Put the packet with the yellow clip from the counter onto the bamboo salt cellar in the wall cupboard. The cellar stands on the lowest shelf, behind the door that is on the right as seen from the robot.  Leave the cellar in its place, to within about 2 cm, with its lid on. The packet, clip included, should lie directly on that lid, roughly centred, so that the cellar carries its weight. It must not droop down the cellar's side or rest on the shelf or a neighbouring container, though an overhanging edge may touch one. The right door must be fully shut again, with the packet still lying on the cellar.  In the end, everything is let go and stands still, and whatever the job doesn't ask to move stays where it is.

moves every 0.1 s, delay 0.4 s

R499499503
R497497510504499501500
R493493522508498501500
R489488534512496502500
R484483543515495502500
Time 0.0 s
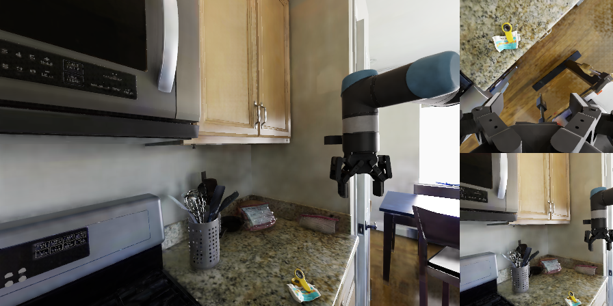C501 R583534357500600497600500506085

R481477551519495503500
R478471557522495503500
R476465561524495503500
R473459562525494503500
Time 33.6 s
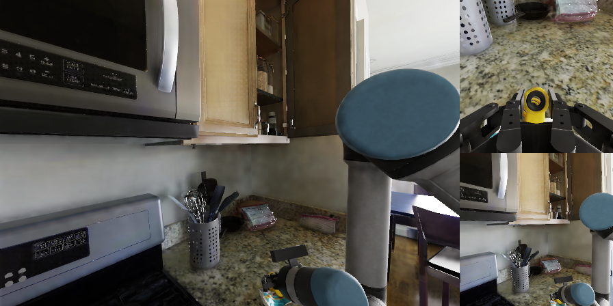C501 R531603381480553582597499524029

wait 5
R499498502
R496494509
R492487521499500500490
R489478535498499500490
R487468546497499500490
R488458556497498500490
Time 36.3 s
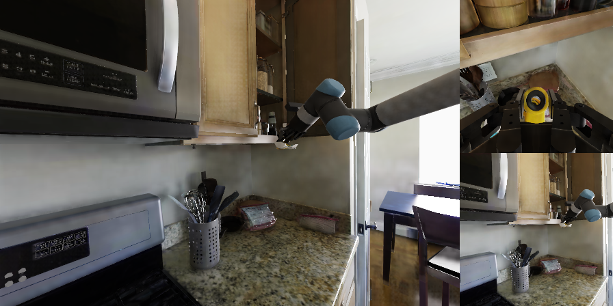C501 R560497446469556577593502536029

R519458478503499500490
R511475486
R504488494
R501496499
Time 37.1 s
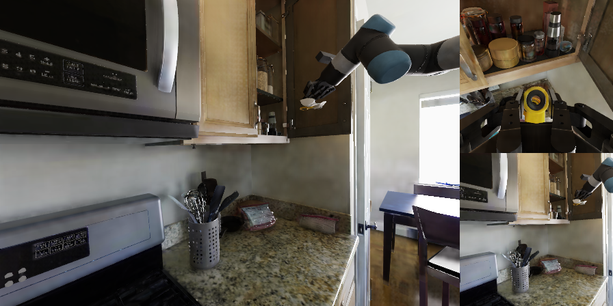C501 R581455431465551579591500541029

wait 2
R497498505500499500490
R487493518501496501490
R473486537502493501490
R457484556502490502490
R443485568502488502490
R432492575503486502490
R424500575503485502490
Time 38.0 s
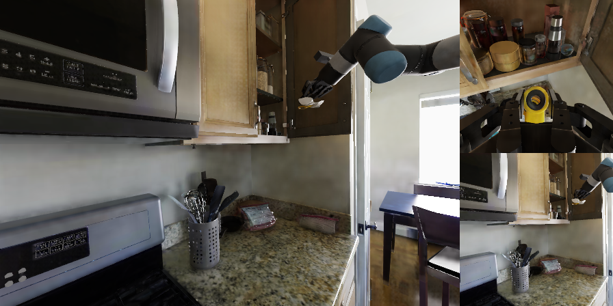C501 R580454433464550579591500542029

R420511571503485502490
R421518562503486502490
R428524550503487502490
R442523536502490502490
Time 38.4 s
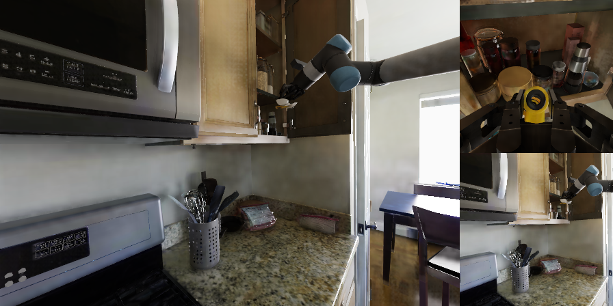C501 R559448459450546574583500556029

R462517521501494501490
R482509509
R494503502
R499502500
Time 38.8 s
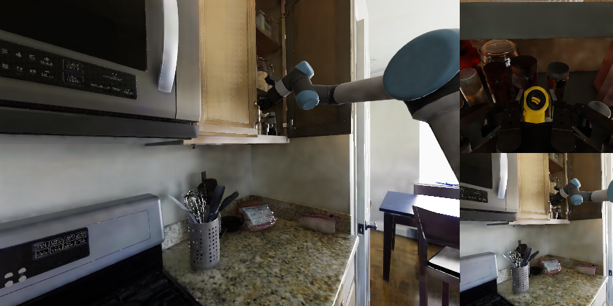C501 R533454481437542566572500569029

R499502500
R499502500
R499502500
hold
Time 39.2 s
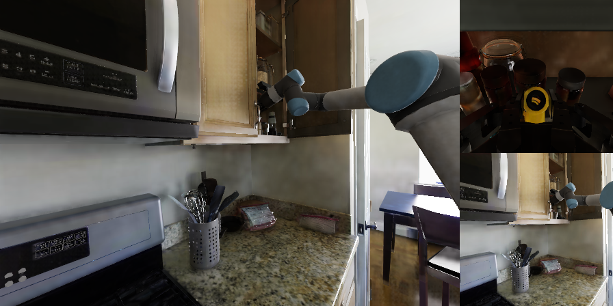C501 R526457485435541564570500572029

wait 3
R499502500
R499503500
R500504500
R500504500
R500503500
R500501500
R501502500
R501502500
R501502500
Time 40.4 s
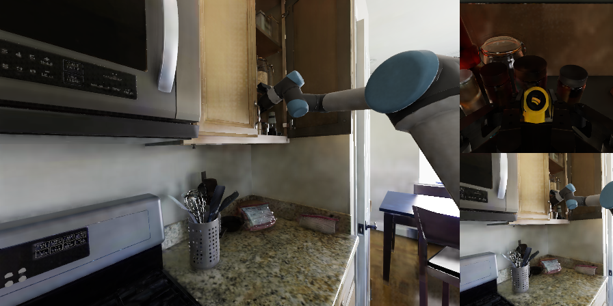C501 R526459485435541564570500572029

R501501499
hold
R501500499500500500519
R501499499500500500519
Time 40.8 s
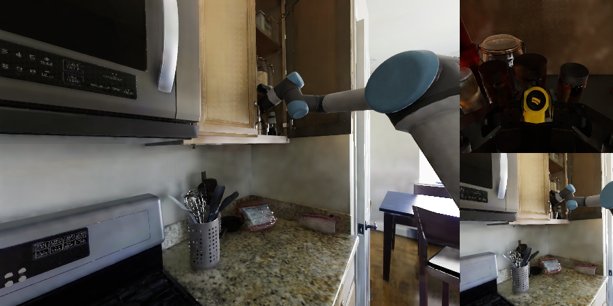C501 R526460485435541564570500572029

R501499499500500500519
R501499499500500500514
R501498499
R501498499
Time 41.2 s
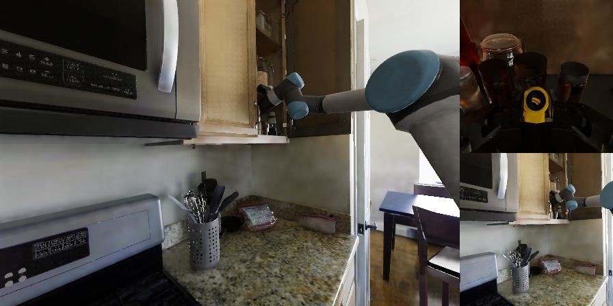C501 R526460485435541564570500572032

R501498499
hold
hold
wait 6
R504497498
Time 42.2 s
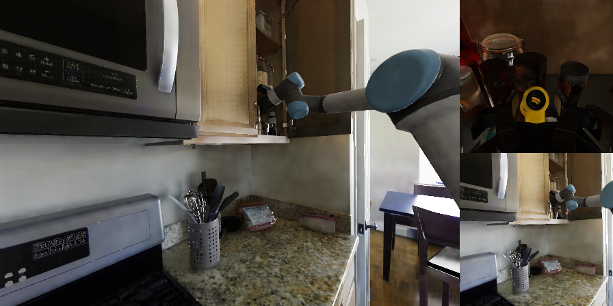C501 R526460485435541564570500572048

R517488491499502500500
R535476480498505499500
R553465467497508498500
R567458453497510497500
R576457440497512497500
R580462427496513497500
R580468416495514497500
R577478409495515497500
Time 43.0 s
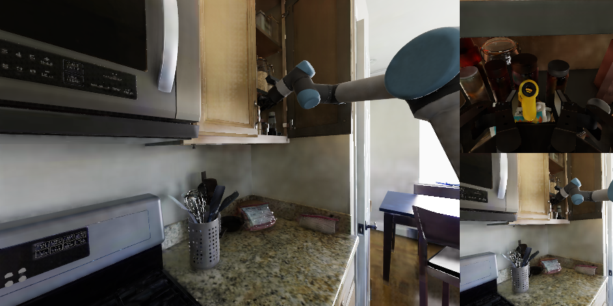C501 R536453479438543566573501568048

R570489406495515496500
R561500406495514497500
R550509411495513497500
R540515421496512498500
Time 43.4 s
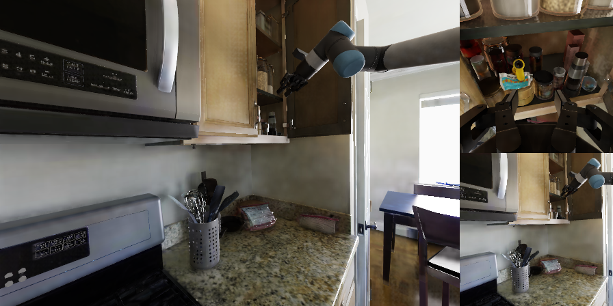C501 R564439454450549572583501556048

R531517434496510498500
R522516451497507499500
R513511470498504499500
R506506488
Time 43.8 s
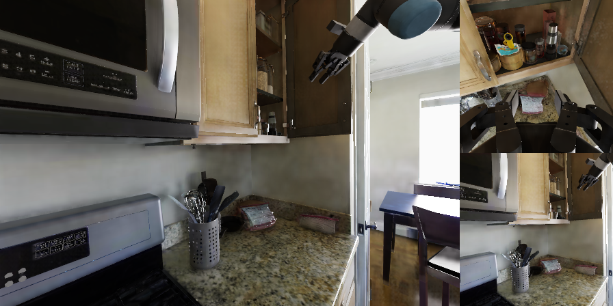C501 R588438416467556576592500539048

R502502498
hold
hold
hold
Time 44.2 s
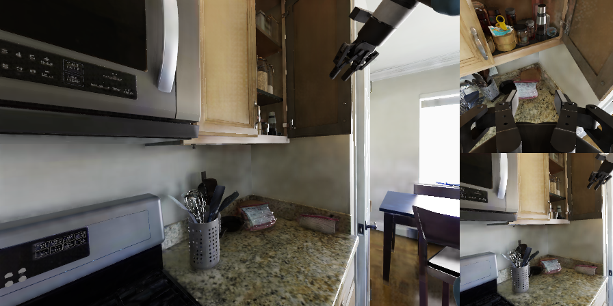C501 R595442398474558577595500532048

hold
R503501505499500499500
R512502515498499498500
R526503529496498497500
R541502541495497497500
R556501548495496497500
R569498550496495498500
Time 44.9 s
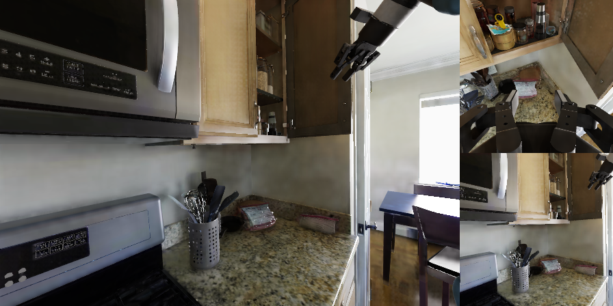C501 R596443398475559577595500531048

R580496548498495500500
R587492542501496502500
R588491534503498503500
R582490524505499503500
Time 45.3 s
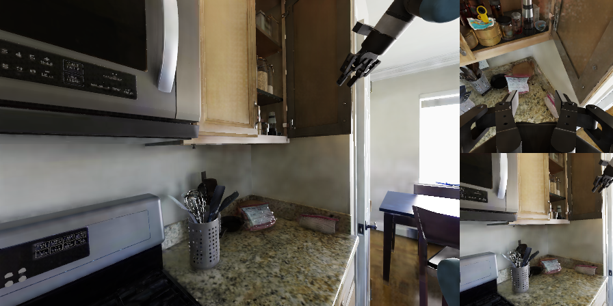C501 R612444413474565572594498535048

R567490516505500502500
R544493509504500501500
R520495504
R505498501
